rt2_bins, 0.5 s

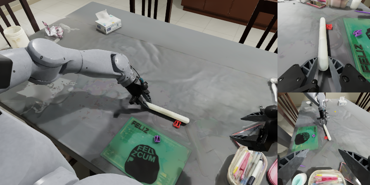R 417 -359 229, 17 68 -71, 97 -25 0, 82. L 508 -16 12, 1 -68 -73, -100 -2 0, 26. Camera 26 -221 714, 58 31 -76, 48 -88 0

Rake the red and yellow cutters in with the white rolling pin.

0 128 128 128 128 128 128 0 135 129 154 128 128 128 255
